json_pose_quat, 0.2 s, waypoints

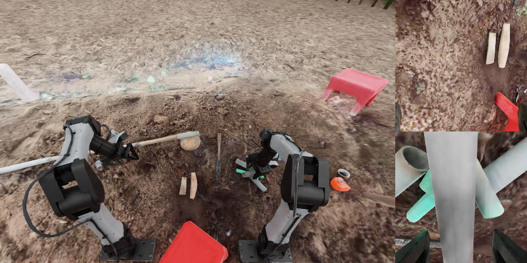R 309 -266 90, -8 20 -98, -94 -35 0, 54. L 299 303 201, 7 -50 -86, -3 -86 50, 96. Camera -90 8 835, 66 -1 -75, 1 -100 2
{"right": {"position": [0.309, -0.266, 0.090], "rotation": [0.061, -0.816, 0.567, 0.092], "gripper": 0.054}, "left": {"position": [0.299, 0.303, 0.201], "rotation": [0.260, 0.965, -0.003, 0.036], "gripper": 0.096}}

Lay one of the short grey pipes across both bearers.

{"right": {"position": [0.313, -0.268, 0.087], "rotation": [0.061, -0.816, 0.567, 0.097], "gripper": 0.053}, "left": {"position": [0.299, 0.302, 0.202], "rotation": [0.258, 0.966, -0.005, 0.035]}}
